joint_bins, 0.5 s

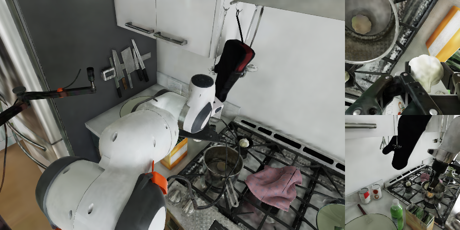R joints 14 -26 5 -141 7 132 -17, 452 172 224, 25 14 -96, -51 86 0, 44. Camera -117 -214 892, 56 53 -63, 70 -72 2

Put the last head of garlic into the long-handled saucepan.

114 136 112 133 120 113 101 11
